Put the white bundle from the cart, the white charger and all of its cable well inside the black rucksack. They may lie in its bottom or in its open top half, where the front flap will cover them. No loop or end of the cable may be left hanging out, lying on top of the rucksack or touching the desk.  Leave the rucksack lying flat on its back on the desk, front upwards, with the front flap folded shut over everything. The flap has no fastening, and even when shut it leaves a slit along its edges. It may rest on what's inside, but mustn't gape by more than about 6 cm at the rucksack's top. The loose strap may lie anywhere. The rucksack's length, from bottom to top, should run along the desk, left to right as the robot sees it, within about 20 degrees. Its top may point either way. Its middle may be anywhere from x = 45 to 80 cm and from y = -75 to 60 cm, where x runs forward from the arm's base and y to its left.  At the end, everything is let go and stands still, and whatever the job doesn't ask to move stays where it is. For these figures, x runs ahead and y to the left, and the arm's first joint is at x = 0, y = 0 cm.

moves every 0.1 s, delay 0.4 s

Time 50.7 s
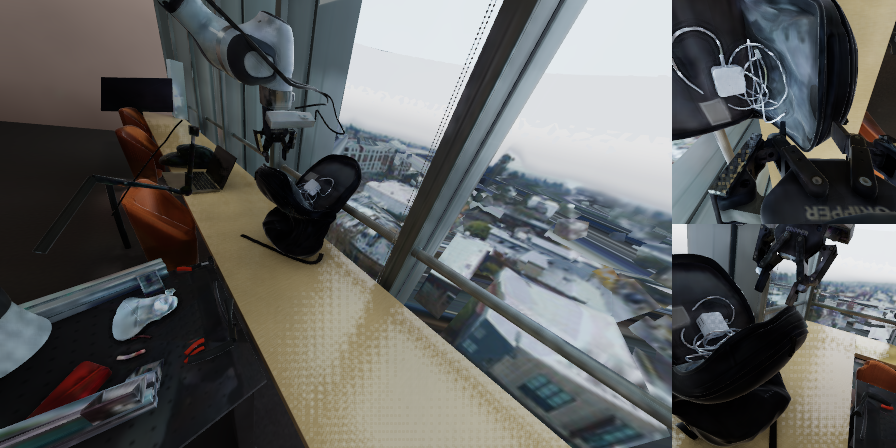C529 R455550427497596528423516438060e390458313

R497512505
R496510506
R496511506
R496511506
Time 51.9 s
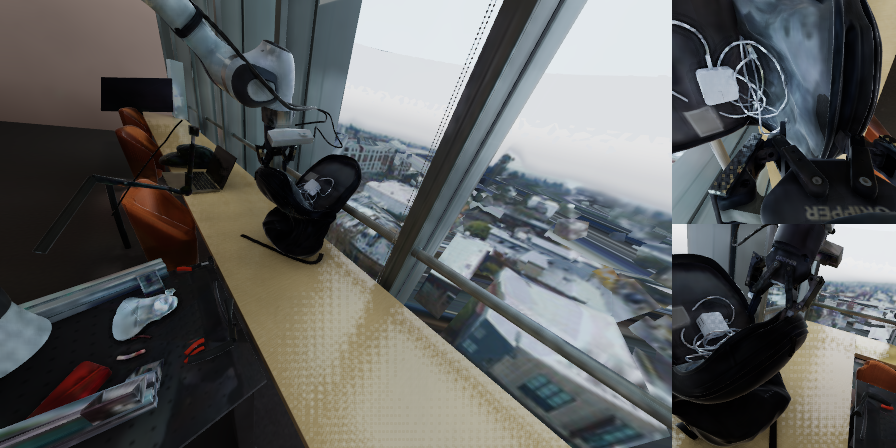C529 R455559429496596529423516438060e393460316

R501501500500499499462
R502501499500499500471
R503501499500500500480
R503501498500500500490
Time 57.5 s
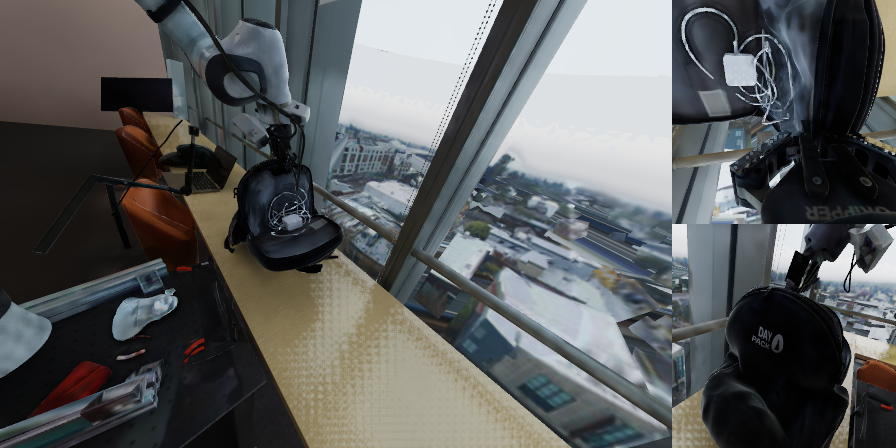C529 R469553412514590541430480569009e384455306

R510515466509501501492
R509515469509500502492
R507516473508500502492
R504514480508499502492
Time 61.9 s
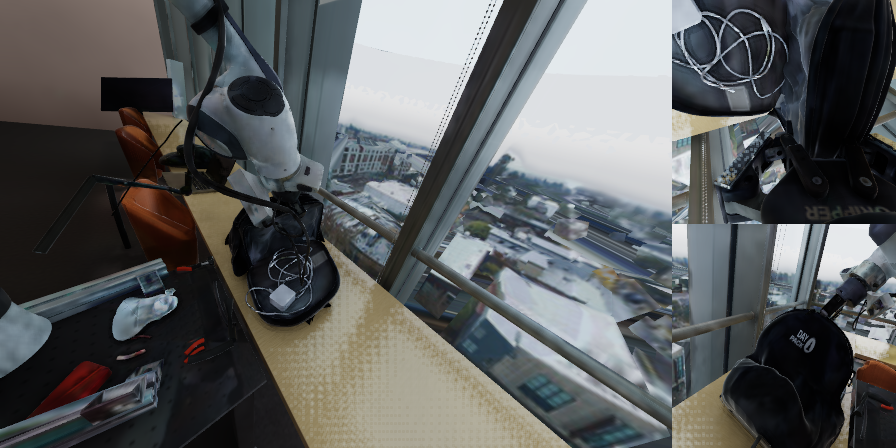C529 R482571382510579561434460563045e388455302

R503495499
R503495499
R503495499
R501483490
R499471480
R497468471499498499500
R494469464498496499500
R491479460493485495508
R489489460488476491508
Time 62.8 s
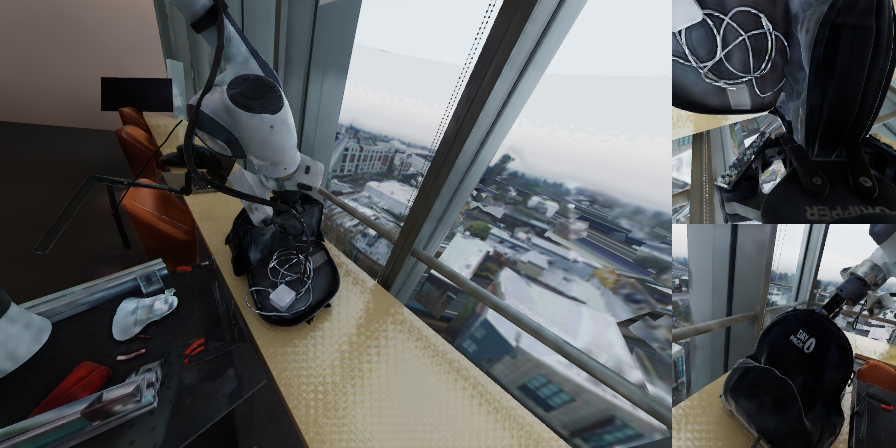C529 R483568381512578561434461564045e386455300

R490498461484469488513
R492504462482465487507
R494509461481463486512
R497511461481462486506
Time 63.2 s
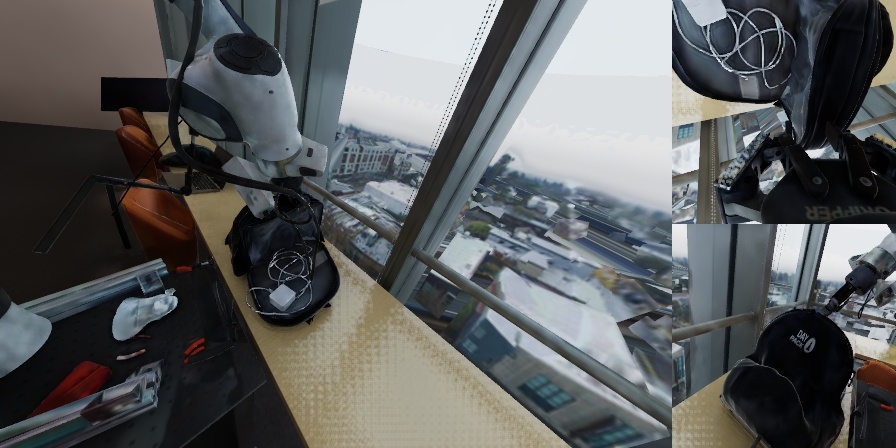C529 R484561372512581558426469559054e381454295

R498513462481462485512
R499515463481463485507
R498519464481462486510
R498523465482461487505
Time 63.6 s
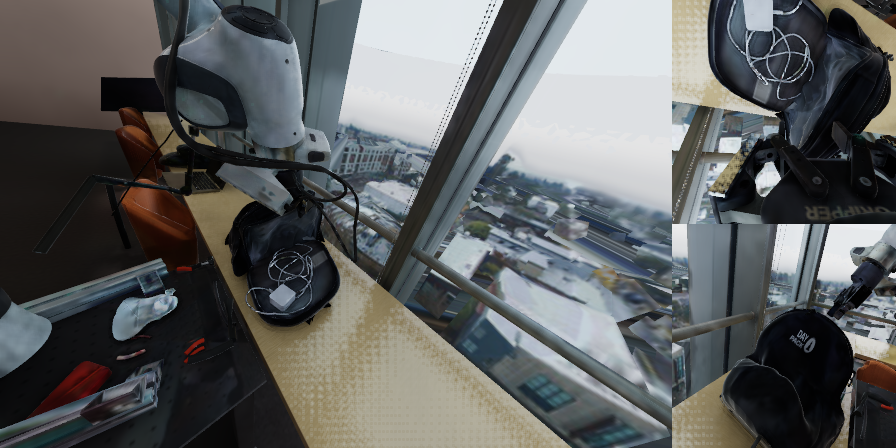C529 R483562364508589545406492534068e379453292

R498528466483460489500
R500532467485460490500
R503538469485459490500
R504542471485459490500
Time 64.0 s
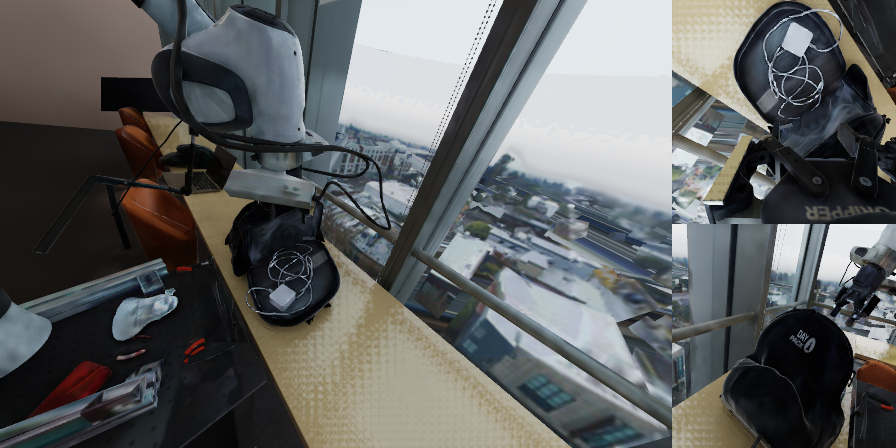C529 R482567356509595531401510497078e380454293

R504545474485458491500
R503547476485458491500
R503547477486458491500
R503547477486458491500
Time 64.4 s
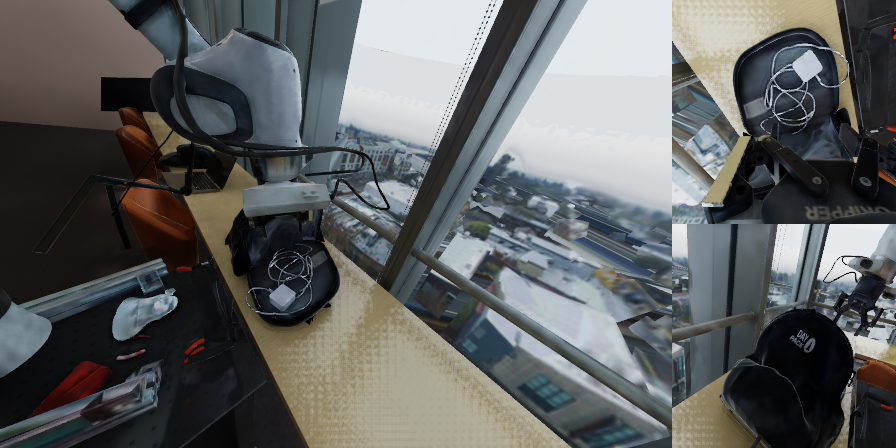C529 R481575349508597521411517457078e382454294

R502534482490470494500
R502521487493482497500
R502510491496491498500
R502503492497495499500
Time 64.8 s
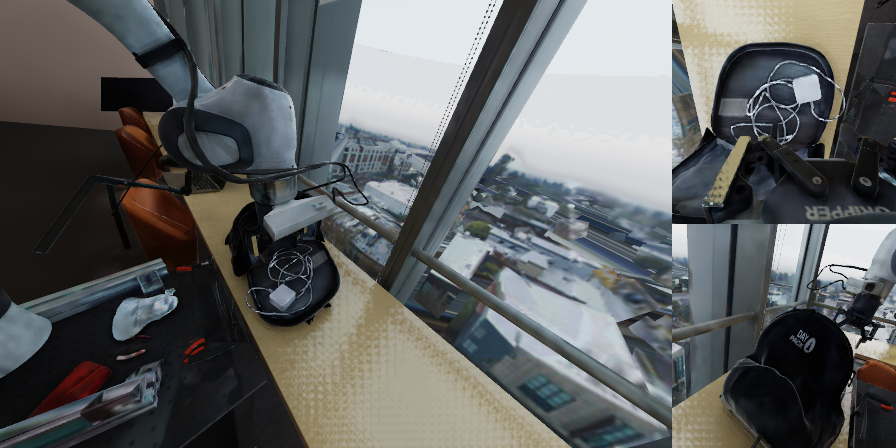C529 R482586345510599513434516426078e387455298

R502501492498497499500
R502502492498497500500
R501502493
R500502495
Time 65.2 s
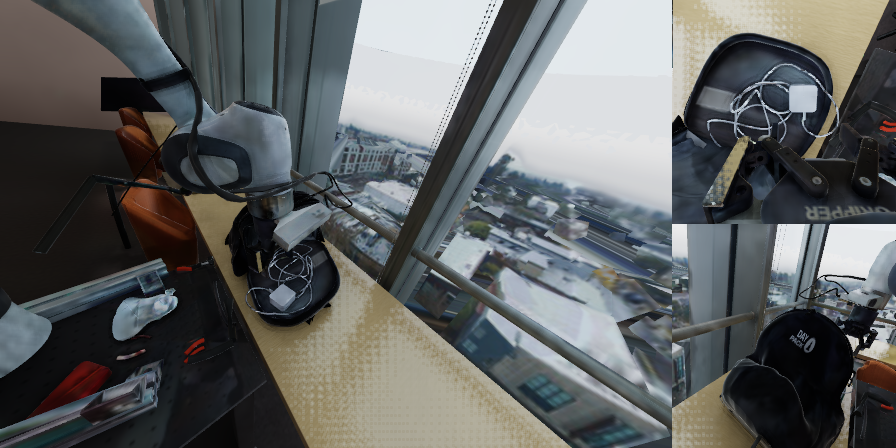C529 R482593343512599509450514415078e391456300

R499502497
R499501499
hold
hold
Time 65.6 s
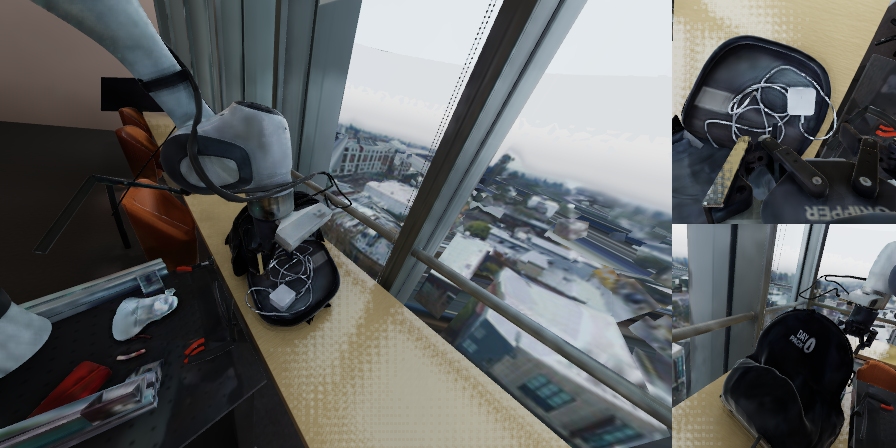C529 R482593342512599508452513413078e391456300

hold
R502515501498501503500
R505529502496501505500
R506529503496501505500
R511537505496501507500
R514540508496501507500
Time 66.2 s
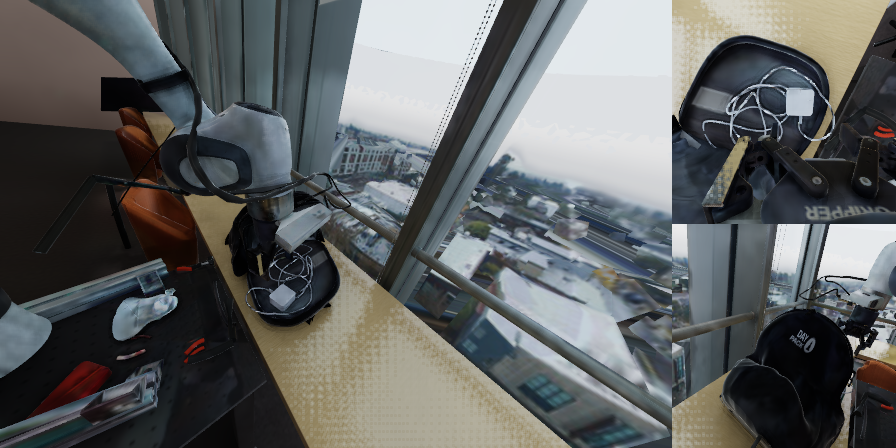C529 R482593341512599508452512413078e393456301

R513533509497502507500
R511533510497502506500
R509530510498501506500
R506524510499502505500
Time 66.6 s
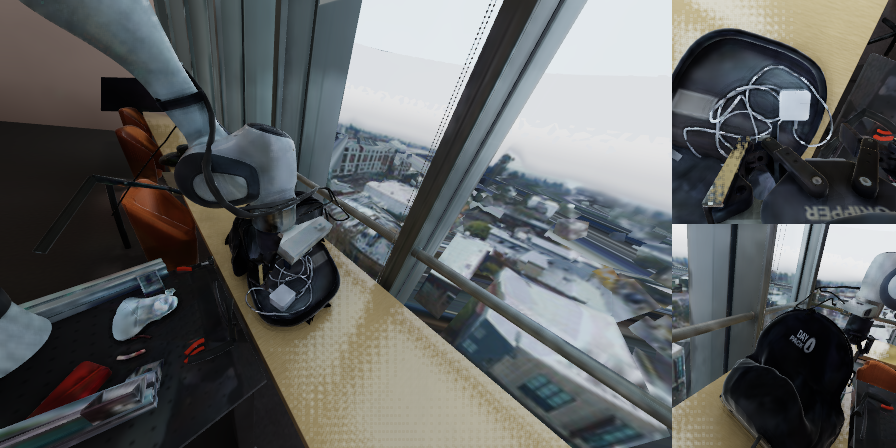C529 R483603340507600503452506413078e399459306

R505521509500502504500
R504518508501502503500
R504515507502502503500
R504511507502501502500
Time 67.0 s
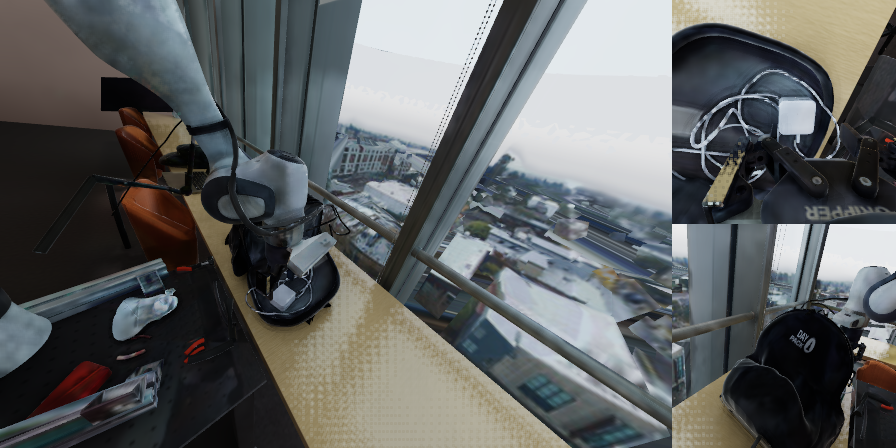C529 R485612341502600499452500412078e407464312

R504510507
R504509507
R504510507503502500500
R505511506503502500500
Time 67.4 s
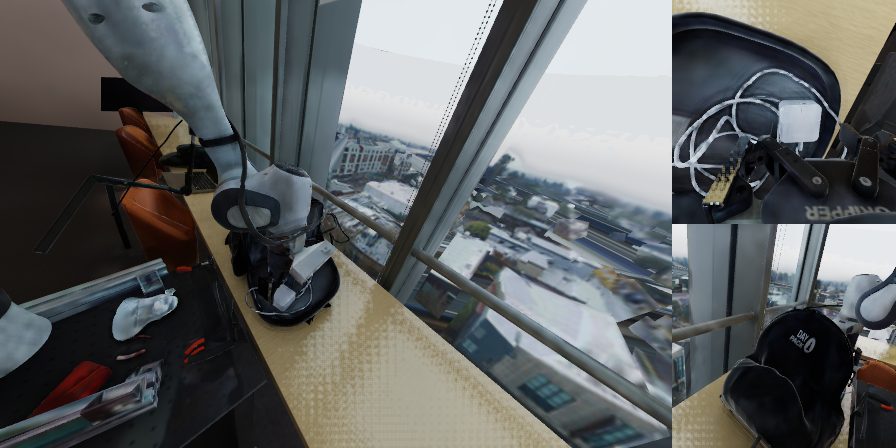C529 R485617341500600498451498413078e411467315

R505510506503502500500
R505508506503502500500
R506505507503501499500
R506502507503501499460
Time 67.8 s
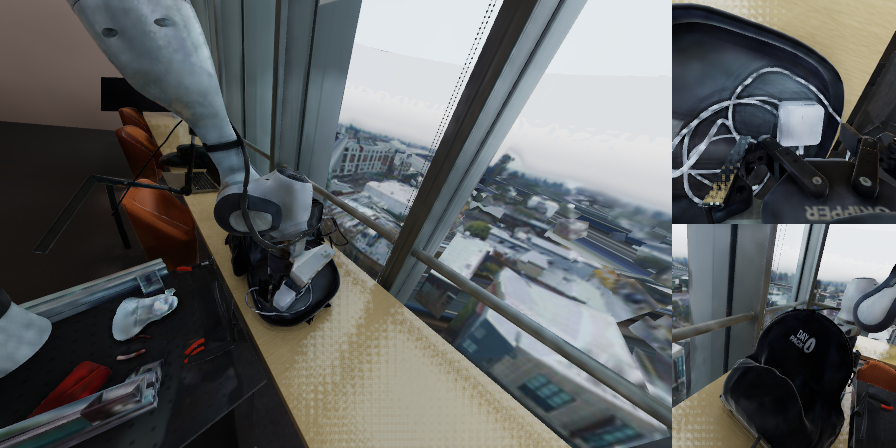C529 R484619341499600497451497413078e412468316

R505501507503501499460
R505501507503502500460
R504501505503502500460
R503502502502501500460
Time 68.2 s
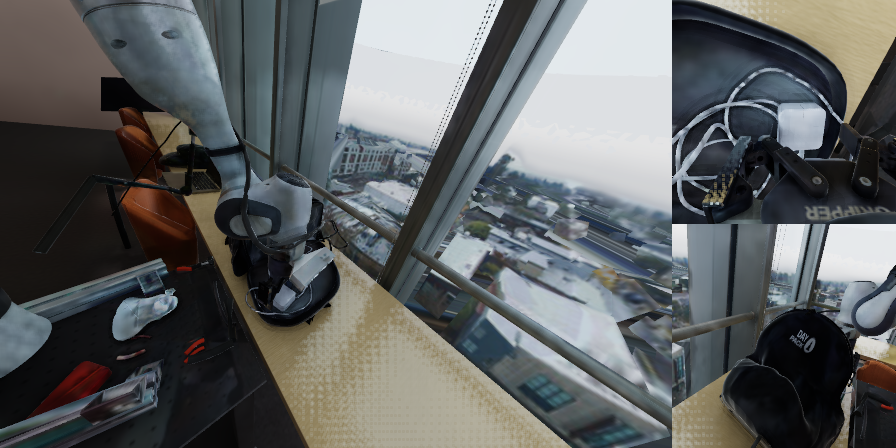C529 R485621341499600497452497413075e414469317

R503502502502501500460
R503502502501501500460
R503502502
R502502502
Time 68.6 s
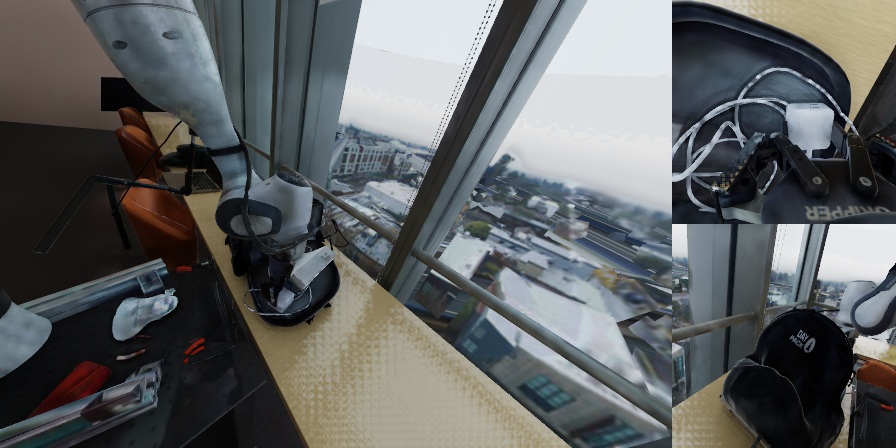C529 R485621342499600499451498413056e414469317

R502502502
R502502502
R502502502
R502502502
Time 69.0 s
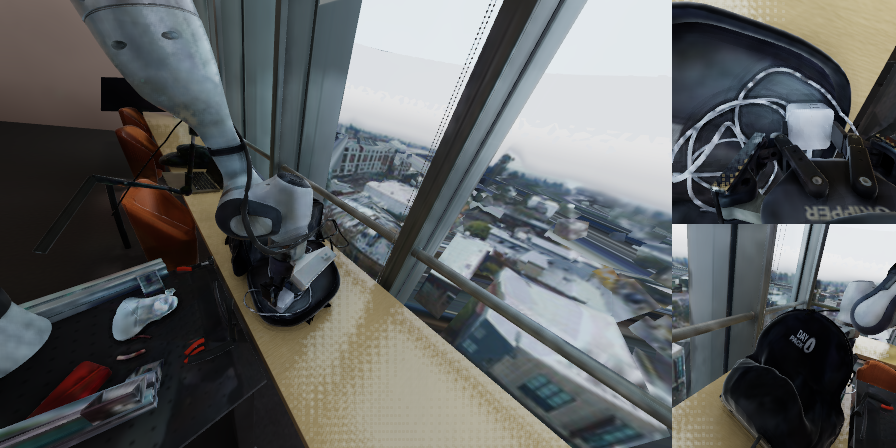C529 R485621342499600499451499413056e414469316

R501502502
R501502502
R500502501
R500502501
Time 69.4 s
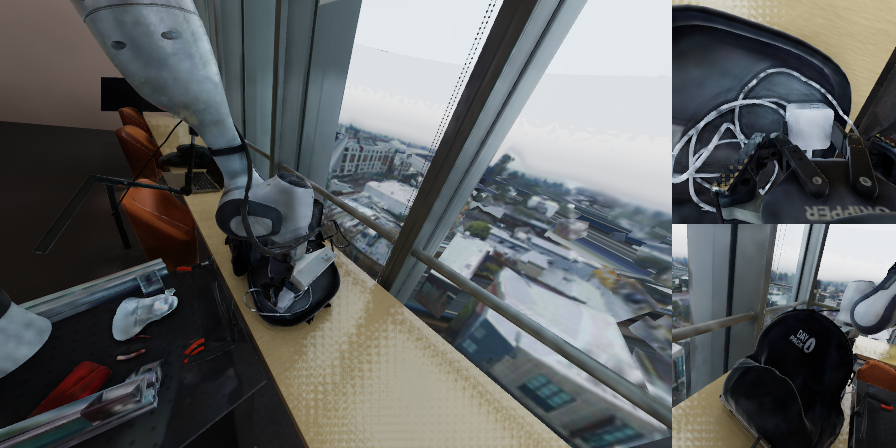C529 R486621342499600500450499413056e414469316

R500502501
R500502501
R500502501
R500502501
R500502501
R500502501
R500502501
R500487503
R501472505
R503460509
R501450512
R501446518503505501490
R501447524506510501490
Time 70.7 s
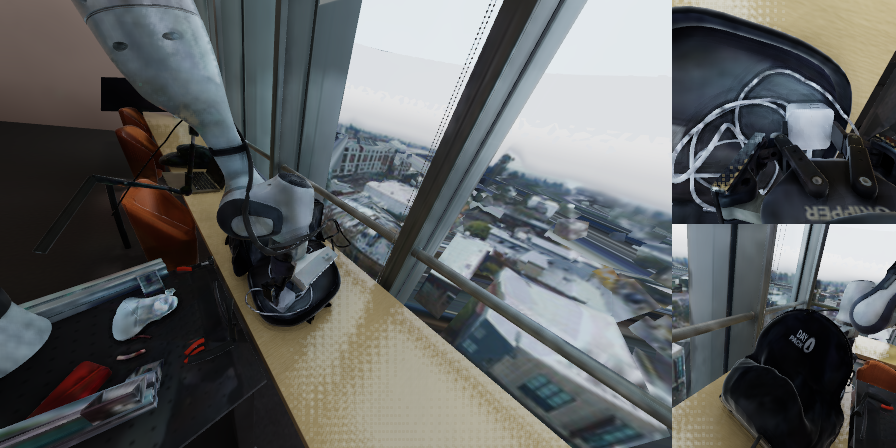C529 R487620343500600500450500413056e414469316

R503453529508514501490
R503459534510516502490
R500469526507513503490
R501474526508514503490
